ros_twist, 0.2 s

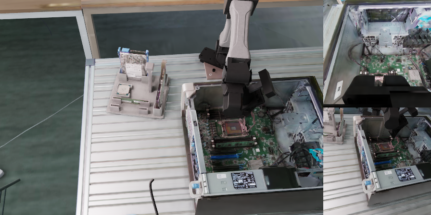R 265 194 104, -36 51 -78, 83 56 -2, 0. Camera 1035 308 1119, -51 -30 -80, -50 86 0

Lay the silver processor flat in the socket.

twist: {linear: {x: 0.080, y: -0.087, z: 0.163}, angular: {x: -0.34, y: -0.28, z: -0.22}}
gripper: {position: 0.041}
